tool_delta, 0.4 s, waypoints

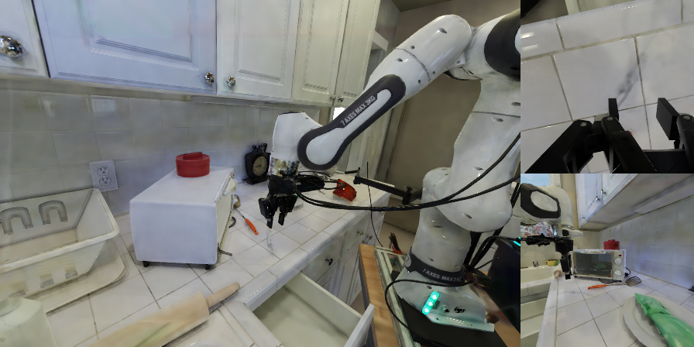R 69 352 589, -5 100 -1, -84 -4 -55, 42. Camera 448, 2 30 95, 100 -6 0

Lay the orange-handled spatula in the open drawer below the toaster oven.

R361488533496501508501
